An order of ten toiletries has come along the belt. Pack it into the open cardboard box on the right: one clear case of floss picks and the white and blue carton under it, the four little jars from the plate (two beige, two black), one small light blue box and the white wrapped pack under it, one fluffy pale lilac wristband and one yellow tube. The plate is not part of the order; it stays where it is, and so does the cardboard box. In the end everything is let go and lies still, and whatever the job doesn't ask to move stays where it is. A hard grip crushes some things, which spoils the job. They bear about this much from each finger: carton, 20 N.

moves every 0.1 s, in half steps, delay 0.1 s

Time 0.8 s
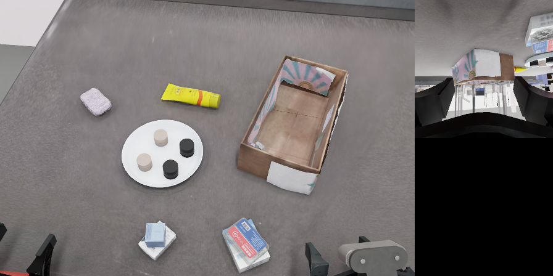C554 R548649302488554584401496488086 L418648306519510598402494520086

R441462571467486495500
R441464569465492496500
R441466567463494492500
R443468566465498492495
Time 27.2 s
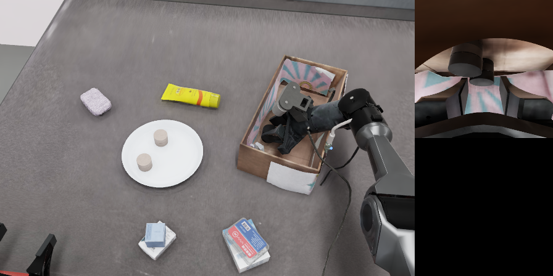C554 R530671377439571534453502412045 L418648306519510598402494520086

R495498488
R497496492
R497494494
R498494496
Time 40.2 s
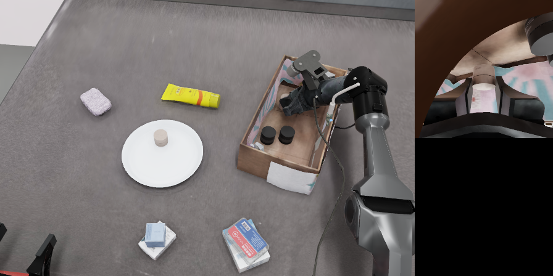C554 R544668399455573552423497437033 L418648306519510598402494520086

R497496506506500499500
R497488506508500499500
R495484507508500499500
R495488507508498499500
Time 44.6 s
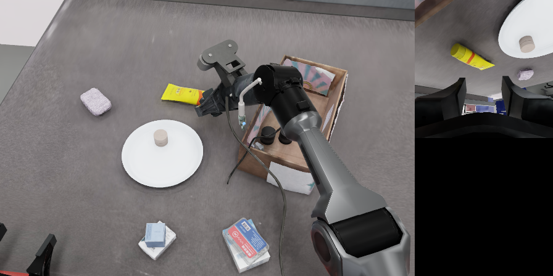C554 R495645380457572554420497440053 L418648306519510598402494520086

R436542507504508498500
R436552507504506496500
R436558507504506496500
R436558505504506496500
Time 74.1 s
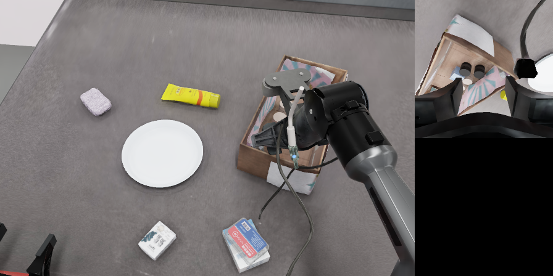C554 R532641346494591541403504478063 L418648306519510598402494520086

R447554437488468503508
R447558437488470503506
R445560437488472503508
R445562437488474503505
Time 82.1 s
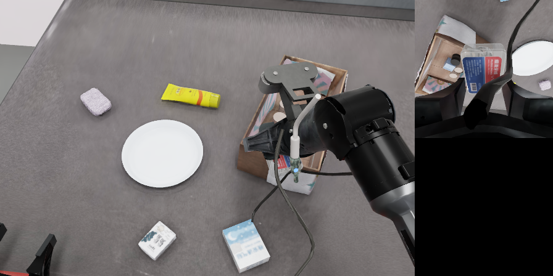C554 R526624337487586550402497480053 L418648306519510598402494520086

R542478572511520505500
R542490572507524505500
R542496572507528505500
R539510566503534506500
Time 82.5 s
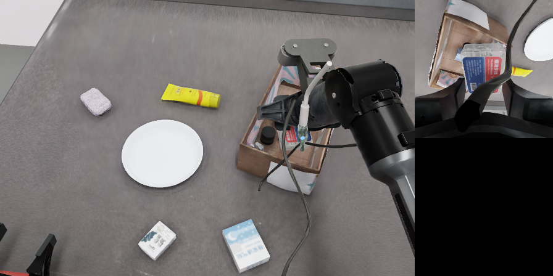C554 R533623350493584553400495493053 L418648306519510598402494520086

R537522560501540506500
R529538545499542506500
R524548534495542507500
R516552522495540507500
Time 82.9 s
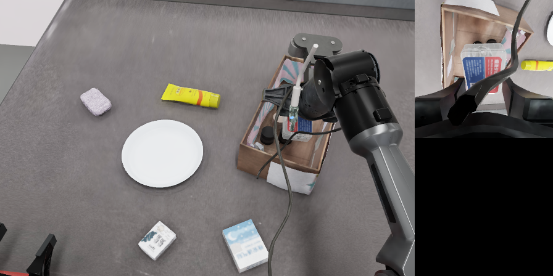C554 R539632359503587550402494516053 L418648306519510598402494520086

R508554517495536507500
R503556512494532505500
R501558508494530503500
R499562506492526501500
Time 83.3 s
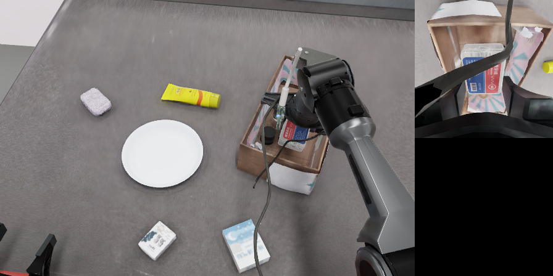C554 R542645362510591541408493538053 L418648306519510598402494520086

R500560504492522499500
R500532502498512498500
R500526500498508496500
R500522500500506496500
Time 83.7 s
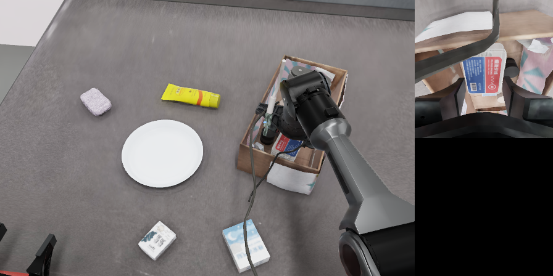C554 R541658362515593533413496550053 L418648306519510598402494520086

R500522500500506496500
R500512498
R500506498
R502500498
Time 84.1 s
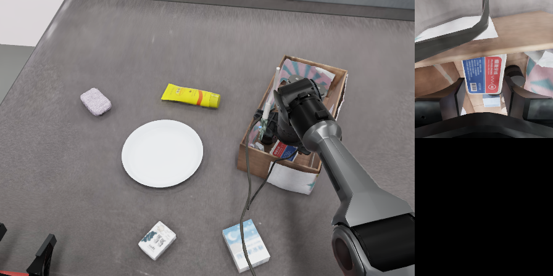C554 R541664362516594529416498554053 L418648306519510598402494520086

R502498498504498498500
R500498498
R502498498
R502498498504500498500
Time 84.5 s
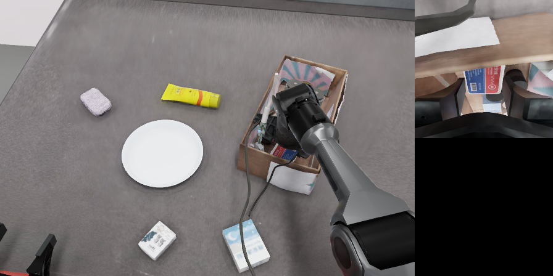C554 R541668362516594529416498554053 L418648306519510598402494520086

R502496498
R502492496506500495500
R502486496506498495514
R502480496506498495511
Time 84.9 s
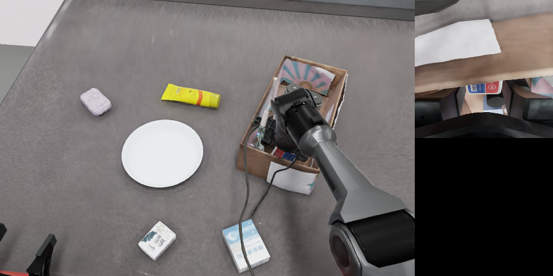C554 R541671362517594529417498555056 L418648306519510598402494520086

R500478496506496497500
R500478496504496498500
R502476496504496496500
R502476496
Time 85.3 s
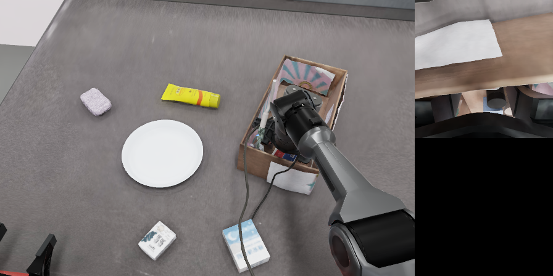C554 R541671362517594529416498555065 L418648306519510598402494520086

R502480496
R500488496
R502496496
hold
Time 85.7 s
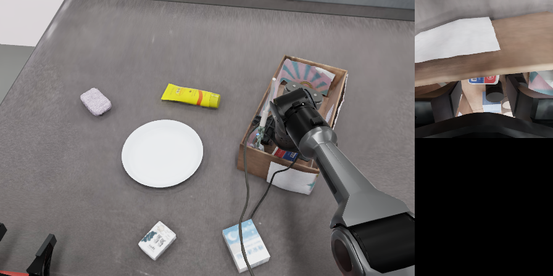C554 R541668362518593531416498554065 L418648306519510598402494520086

hold
hold
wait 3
R498474496500498500500
R497448490500494500500
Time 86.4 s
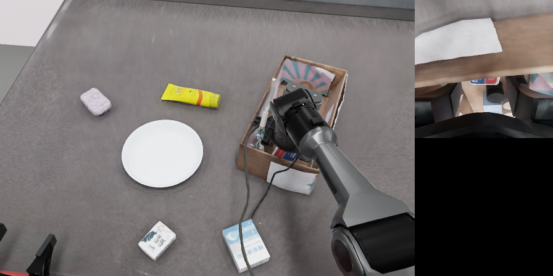C554 R541668362518593531415499553065 L418648306519510598402494520085

R490410479506486501500
R481380472514480503500
R469384457514472503500
R462400442512466503500
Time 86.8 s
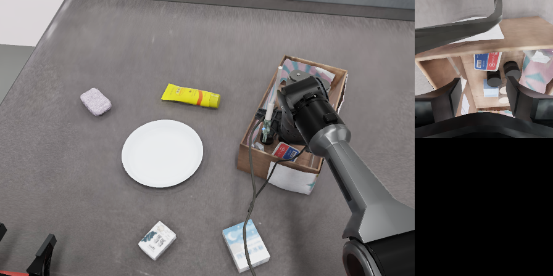C554 R541653358516592536412498547065 L418648306519510598402494520085

R457440434504462500500
R455468432498460498500
R453496433492460499506
R453514433488458497506
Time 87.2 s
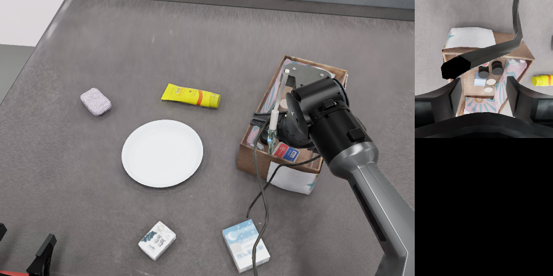C554 R535640347509591541404497527066 L418648306519510598402494520085

R451530435488460497508
R451540437488460497505
R451548441492460499506
R450552449496458502500
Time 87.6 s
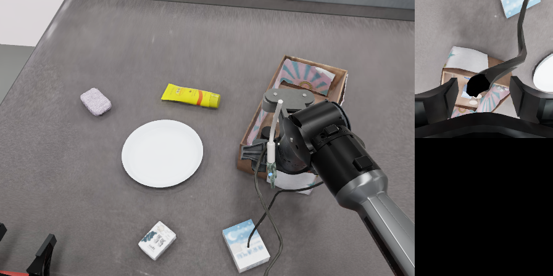C554 R530643333503593536400502504075 L418648306519510598402494520085

R449558453498456504507
R447560455498456504505
R447564457498462504505
R447566457499468506500
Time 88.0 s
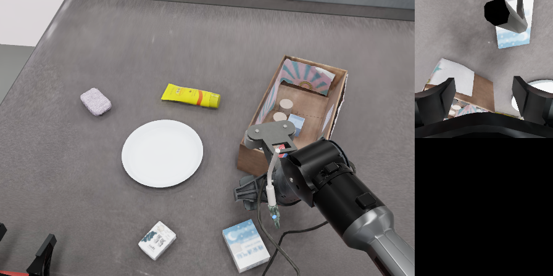C554 R524650322495594535402502479083 L418648306519510598402494520085

R459548476499482506500
R462546480499488506500
R464546480499492506500
R463548478499494506500
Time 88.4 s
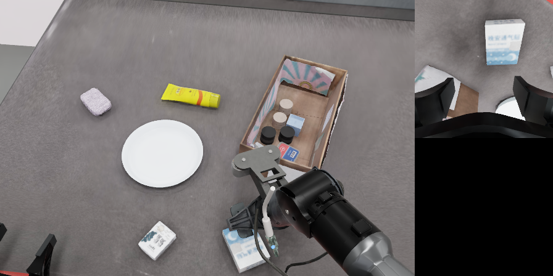C554 R520656315490594534406502467085 L418648306519510598402494520085

R471538489499496506500
R473534493
R475532495
R475534495496500504500
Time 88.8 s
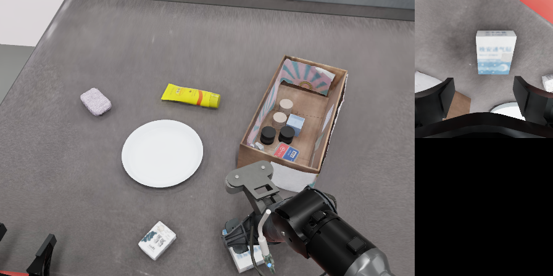C554 R518660311488593534407502463085 L418648306519510598402494520085

R477532494
R477530496
R479530496
R479530496496500504500
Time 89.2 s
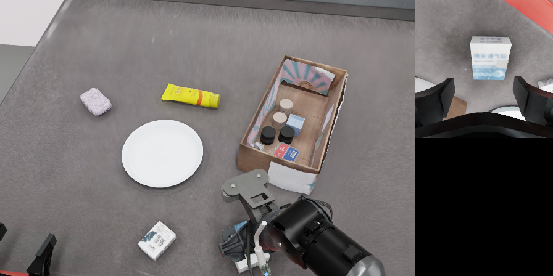C554 R516662309488593534407501462085 L418648306519510598402494520085

R480528498
R482524502
R482522504
R485520506
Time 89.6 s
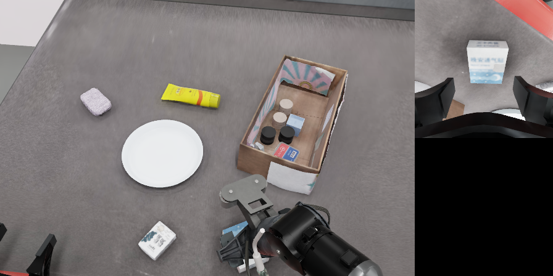C554 R516664308487593533408501461085 L418648306519510598402494520085

R485520506
R487518507
R487518507
R488518505
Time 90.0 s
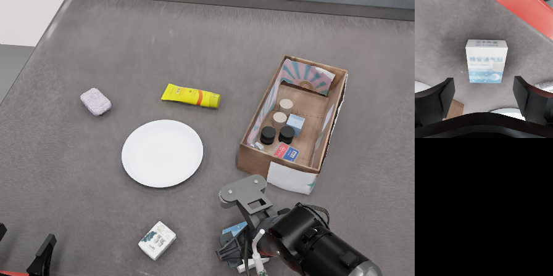C554 R515664308487593534408501461085 L418648306519510598402494520085

R490516503
R494510501
R496504500
hold
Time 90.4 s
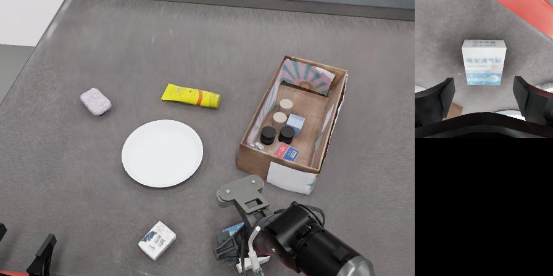C554 R514666308486594533407500462085 L418648306519510598402494520085

hold
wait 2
R498514500
R496532500
R498542500
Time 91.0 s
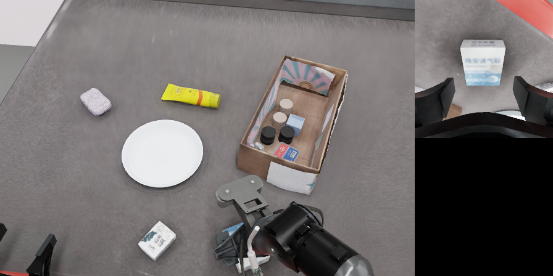C554 R513667309486593533407499462085 L418648306519510598402494520085

R502544500
R502536500
R504526500
R504516500502498498495
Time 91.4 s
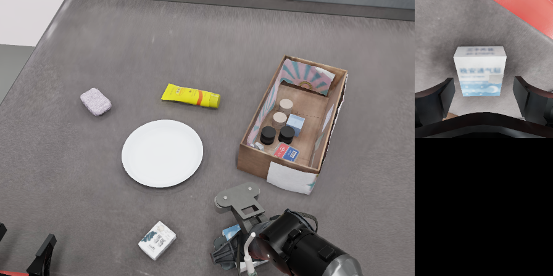C554 R513673308485594532407498463085 L418648306519510598402494520085

R506510499502498498495
R506506499500498498494
R506504497500500498494
R506504497500498498494
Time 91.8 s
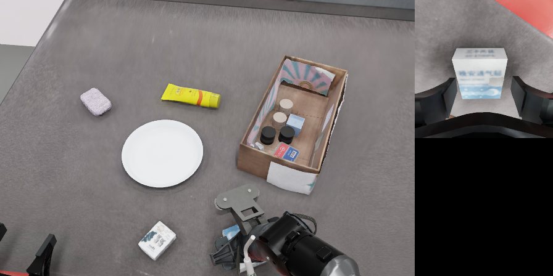C554 R513674309485593533407498463078 L418648306519510598402494520085

R504504498500498498494
R504502498500498498494
R504502498500498498494
R502500500500500498494
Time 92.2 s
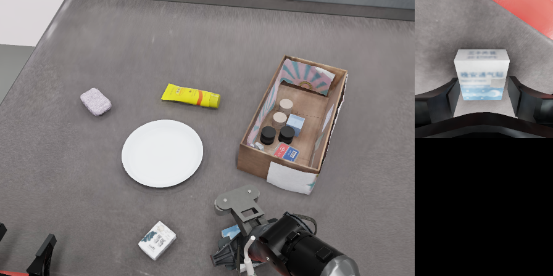C554 R513674308485593532407499463069 L418648306519510598402494520085

R502500500500500498494
hold
hold
hold
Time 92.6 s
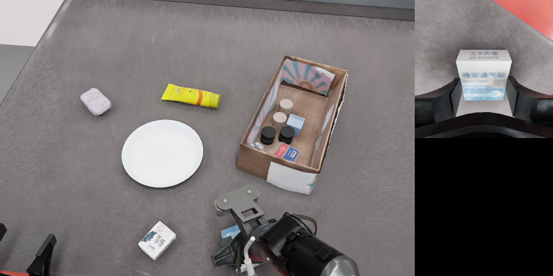C554 R513674308486594532407499462064 L418648306519510598402494520085

hold
R502472500
R502446500500504500500
R507404507500508500500
R510372517502512502500
R522362534502514502500
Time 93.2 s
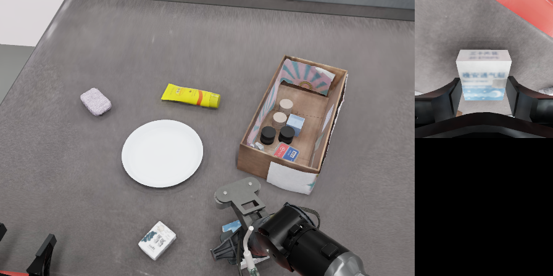C554 R514666309488594532407501464064 L418648306519510598402494520085

R535364545502516502500
R543374560504512504500
R547384567507508505500
R544404570511506505500
